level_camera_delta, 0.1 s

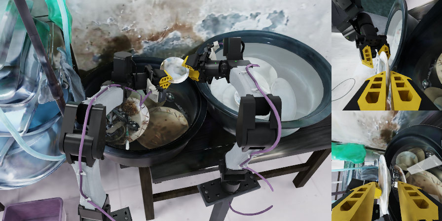R 78 678 791, -85 34 41, 40 91 7, 39. L 12 689 743, 93 19 30, -12 96 -23, 4. Camera 945, 0 76 65, 100 0 0

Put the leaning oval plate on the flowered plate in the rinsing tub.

R501501502500501499501 L500500500500500500496
